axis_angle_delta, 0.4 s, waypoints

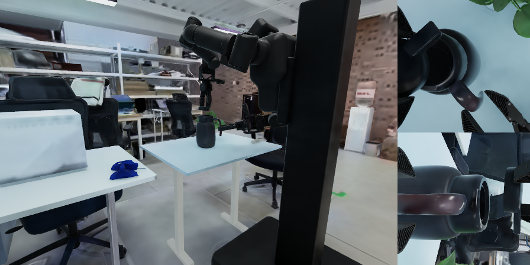R 357 -1 123, 84 50 -22, 51 -86 0, 56. L 440 66 249, 1 5 -100, -98 20 0, 73. Camera -569 879 354, 78 -59 -20, -60 -80 0

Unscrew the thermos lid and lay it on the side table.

right position: -3.6 -4.3 0.8; rotation: -0.28 0.46 0.84 5.1; gripper: 6.0
left position: 1.7 13.2 -2.1; rotation: 0.62 -0.16 -0.77 7.0; gripper: 5.6
